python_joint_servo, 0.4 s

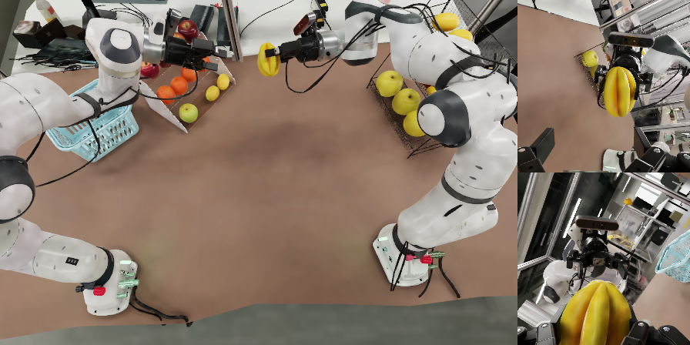R joints 6 20 10 -105 95 91 -65, 533 -89 454, -23 97 10, 47 20 -86, 64. L joints -18 3 -15 -109 -74 129 30, 516 44 467, 5 -90 -42, -33 -41 85, 89. Camera -160 -21 1158, 40 -2 -92, -9 -100 -2
right.servo_j([0.108, 0.340, 0.182, -1.828, 1.660, 1.589, -1.132])
right.gripper.move(0.064)
left.servo_j([-0.312, 0.055, -0.256, -1.909, -1.293, 2.260, 0.518])
left.gripper.move(0.089)

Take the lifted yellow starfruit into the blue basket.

right.servo_j([0.165, 0.433, 0.265, -1.788, 1.874, 1.636, -1.174])
right.gripper.move(0.023)
left.servo_j([-0.320, 0.087, -0.291, -1.893, -1.365, 2.263, 0.615])
